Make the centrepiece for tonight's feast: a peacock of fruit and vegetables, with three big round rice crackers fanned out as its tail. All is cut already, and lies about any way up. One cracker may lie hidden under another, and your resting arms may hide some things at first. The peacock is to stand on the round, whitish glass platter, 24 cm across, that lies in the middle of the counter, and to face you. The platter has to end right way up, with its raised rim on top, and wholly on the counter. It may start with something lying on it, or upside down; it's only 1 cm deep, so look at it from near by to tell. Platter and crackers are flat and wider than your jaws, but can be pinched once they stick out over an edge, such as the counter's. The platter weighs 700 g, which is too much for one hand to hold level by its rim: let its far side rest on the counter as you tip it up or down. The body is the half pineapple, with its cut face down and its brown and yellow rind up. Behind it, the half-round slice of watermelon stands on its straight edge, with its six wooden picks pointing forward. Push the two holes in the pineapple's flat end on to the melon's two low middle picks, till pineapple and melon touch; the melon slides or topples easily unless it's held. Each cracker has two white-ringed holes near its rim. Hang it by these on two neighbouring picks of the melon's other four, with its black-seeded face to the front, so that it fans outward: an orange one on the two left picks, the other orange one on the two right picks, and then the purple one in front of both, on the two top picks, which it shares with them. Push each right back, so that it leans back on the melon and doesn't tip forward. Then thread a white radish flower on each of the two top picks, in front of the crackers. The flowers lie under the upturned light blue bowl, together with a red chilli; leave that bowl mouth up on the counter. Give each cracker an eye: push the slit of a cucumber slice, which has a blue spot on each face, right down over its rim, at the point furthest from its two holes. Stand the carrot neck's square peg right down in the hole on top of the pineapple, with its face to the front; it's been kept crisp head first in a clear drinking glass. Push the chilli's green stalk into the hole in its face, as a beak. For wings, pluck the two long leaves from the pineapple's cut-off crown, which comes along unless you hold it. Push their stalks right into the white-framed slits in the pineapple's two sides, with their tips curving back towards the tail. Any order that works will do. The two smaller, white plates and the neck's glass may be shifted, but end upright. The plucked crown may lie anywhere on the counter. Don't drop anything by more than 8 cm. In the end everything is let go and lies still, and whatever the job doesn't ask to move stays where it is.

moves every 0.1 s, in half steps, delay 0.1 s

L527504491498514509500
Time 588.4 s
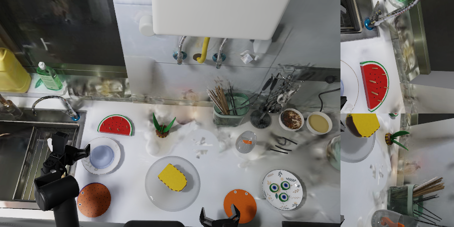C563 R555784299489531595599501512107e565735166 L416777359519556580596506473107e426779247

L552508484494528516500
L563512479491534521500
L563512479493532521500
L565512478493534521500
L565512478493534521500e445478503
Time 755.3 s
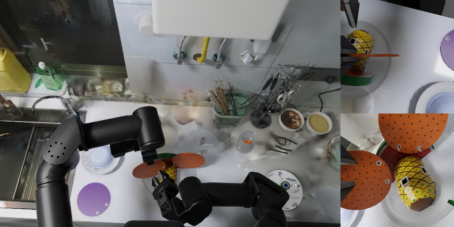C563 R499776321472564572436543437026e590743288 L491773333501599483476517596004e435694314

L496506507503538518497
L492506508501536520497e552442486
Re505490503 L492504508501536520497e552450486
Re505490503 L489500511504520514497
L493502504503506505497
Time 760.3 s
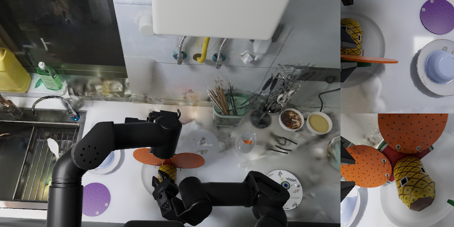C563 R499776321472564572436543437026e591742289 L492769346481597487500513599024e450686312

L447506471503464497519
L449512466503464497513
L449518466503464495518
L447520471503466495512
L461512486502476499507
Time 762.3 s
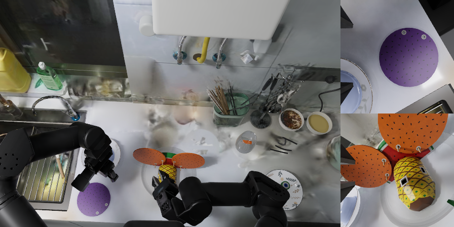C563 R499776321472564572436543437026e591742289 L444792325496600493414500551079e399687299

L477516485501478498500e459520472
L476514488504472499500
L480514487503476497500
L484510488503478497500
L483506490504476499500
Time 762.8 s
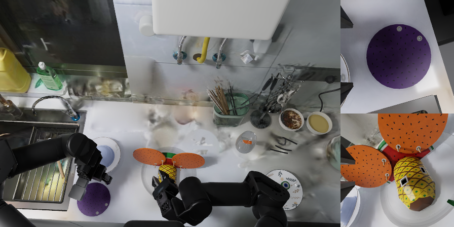C563 R499776321472564572436543437026e591742289 L438796322498600496406500533079e389691292

L485504490502478499500
L492502494502486499500
L493502496502488499500
L493502496502484499500
L490502494501482498500
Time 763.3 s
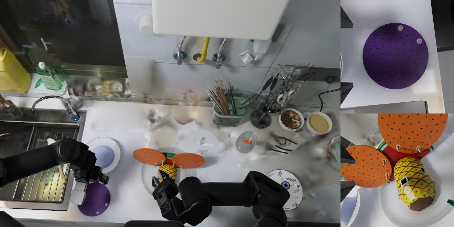C563 R499776321472564572436543437026e591742289 L434797321499600499401499516079e383693285

L490502494501484498500
L490502494502486499500
L497502497500492500500
hold
hold
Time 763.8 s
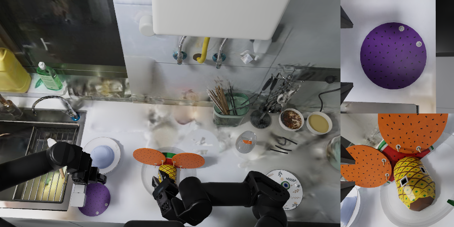C563 R499776321472564572436543437026e591742289 L432797320500600500400500505079e380695281

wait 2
L497528511500496500500
L494552522500494500500
L491556521500494500500
L495534514
L496528507
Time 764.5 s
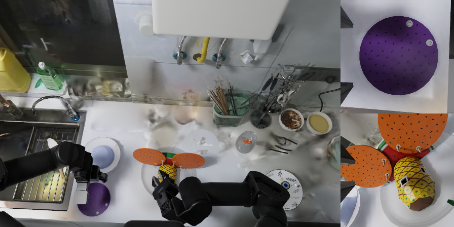C563 R499776321472564572436543437026e591742289 L431806323500600500400500501079e382697286

L498530509
L498530507501498502500
L499516504
L501512502
L501514502
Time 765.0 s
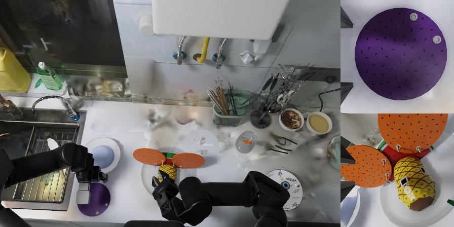C563 R499776321472564572436543437026e591742289 L431812325500600500400500500079e385700288

L500516500
L501514502
L501512502
L501512502
L501512502
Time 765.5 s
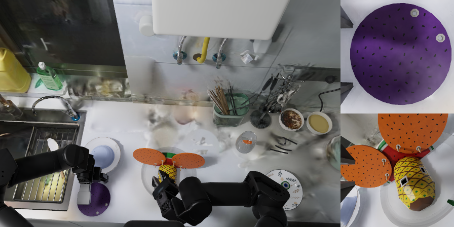C563 R499776321472564572436543437026e591742289 L431815325500600500400500500079e385701290

L501508502
L500504500
L499504498e497510497
L499504498
L498504499
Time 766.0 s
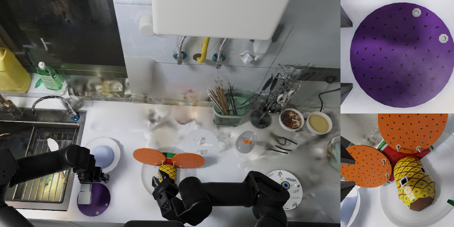C563 R499776321472564572436543437026e591742289 L431816325500600501400500500081e386702290

L498504499
L497504497
L497504497
L498504499
L498504499
L497504497
L497504497
L498504499
L498504499
L497500490
L497496482
L498496463
L500498452
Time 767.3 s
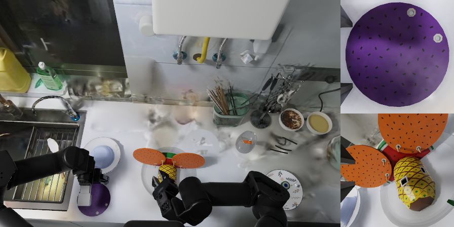C563 R499776321472564572436543437026e591742289 L431816323499600501400499500081e384703288

L501500450
L501500458
L502498468
L501498481
L500498485
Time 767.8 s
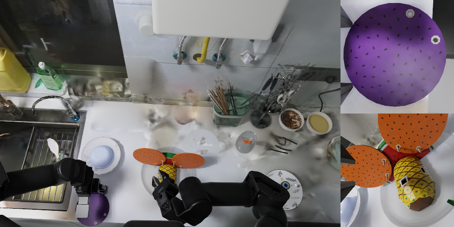C563 R499776321472564572436543437026e591742289 L431816313499600500400499500080e379704282

L500500485
L500500484
L500500485
L501500487
L501498487
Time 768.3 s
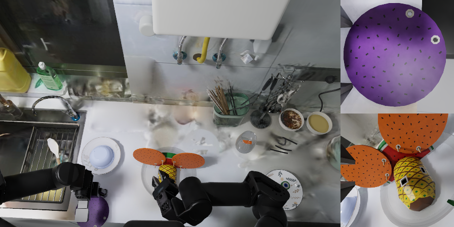C563 R499776321472564572436543437026e591742289 L431816309500600500400500500080e378704279

L501498487
L499500490
L501500496
hold
hold
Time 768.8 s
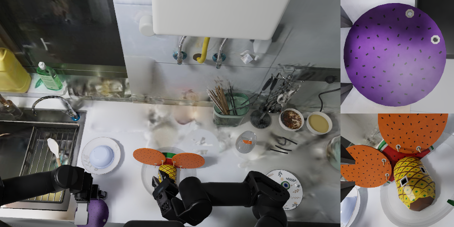C563 R499776321472564572436543437026e591742289 L431816307500600500400500500080e376705277

hold
L503466510501498498500
L504432522503496495500
L517440518512488484500
L527464507520482476500
L529484492520480474492
L528490490520480474492
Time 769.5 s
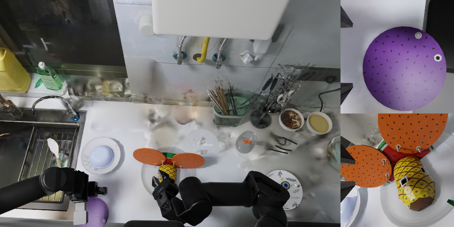C563 R499776321472564572436543437026e591742289 L434805310511599510401512491079e371706264

L528494488518480474491
L528494488518478474495
L527496484518480474494
L526496483518480474500
L520496480518478474495
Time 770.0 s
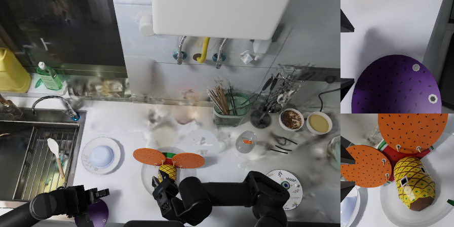C563 R499776321472564572436543437026e591742289 L441803308529590532410537478068e367716241

L517496477518480474500e509516412
L509498473517480472494e515506411
L504498468515480473495
L492500463516480475493
L487498458516482475495
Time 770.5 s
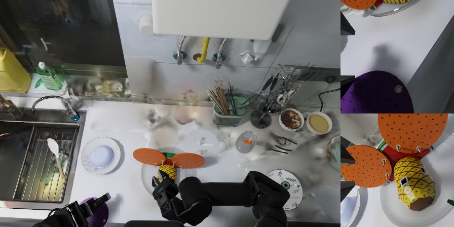C563 R499776321472564572436543437026e591742289 L444801303542573554427562473060e371720217

L474500449515482473490
L462502444515482473492
L450508439510484477488
L446508440509486479492e527458453
L449506448508488483495e517462471
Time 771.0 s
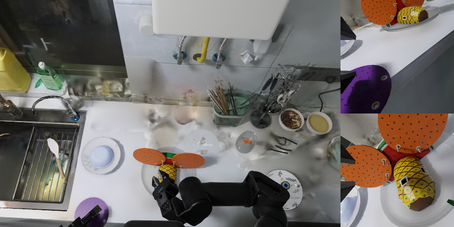C563 R499776321472564572436543437026e591742289 L437799291550551570449583475046e382715195

L450510445510490483493
L448510446511490480494
L453514450508490483500
L458518453511490480494
L460522453514490475495
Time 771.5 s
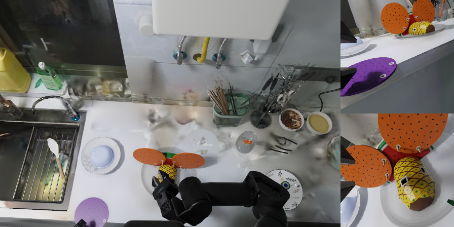C563 R499776321472564572436543437026e591742289 L425800279551533579467593482037e386711189

L472520466508492483500e502520501
L484526479508492483500
L491530484511494480500
L492534486510494483500
L495528491508496485500
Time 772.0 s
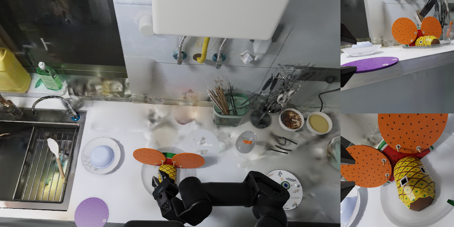C563 R499776321472564572436543437026e591742289 L420806271550515585486599491033e388720189

L498524494507496488500e532550487
L499520496506496490500e538546481
L496514501507496494500
L496510501507498494500
L501512498504498493500e530532490
